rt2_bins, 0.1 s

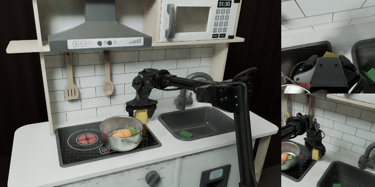R 419 43 94, 36 -7 -93, -22 -98 -1, 49. Camera -212 340 457, 84 -39 -39, -41 -91 3

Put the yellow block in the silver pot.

0 128 128 128 128 128 128 0
